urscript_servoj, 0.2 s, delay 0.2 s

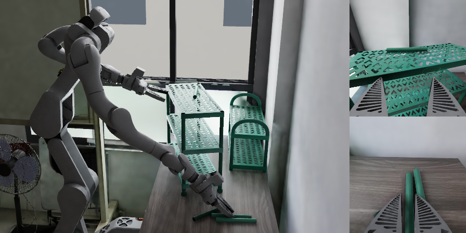R joints -28 -19 -42 -47 46 -11 -14, 645 -225 24, 70 0 -71, 0 -100 0, 32. L joints 141 -5 -9 -159 -5 -2 -7, 287 263 420, 93 0 -36, -1 -100 -3, 118. Camera 538 -1770 1049, -9 94 -34, 100 10 0
servoj([-0.4949, -0.3259, -0.7330, -0.8281, 0.7977, -0.1908, -0.2510]) # right
rq_move(187) # right
servoj([2.4638, -0.0834, -0.1497, -2.7693, -0.0896, -0.0286, -0.1241]) # left
rq_move(3) # left

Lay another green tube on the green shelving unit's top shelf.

servoj([-0.4848, -0.3093, -0.7365, -0.7920, 0.7921, -0.1670, -0.2425]) # right
rq_move(255) # right
